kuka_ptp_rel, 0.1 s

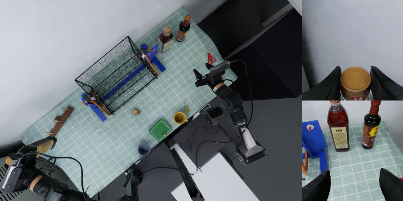R joints -15 43 -46 1 42 -1, 246 -346 287, 79 -17 -59, -21 -98 0, 59. L joints 21 83 -98 4 32 -10, 414 468 478, 87 42 -24, 45 -89 6, 32. Camera 252 -44 1085, 3 -2 -100, -63 -78 0

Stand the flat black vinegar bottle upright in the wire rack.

R: GRIP(60.2)
L: PTP_REL {A1 0.38, A2 -0.89, A3 -2.49, A4 -6.44, A5 4.78, A6 5.45}
L: GRIP(0.0)
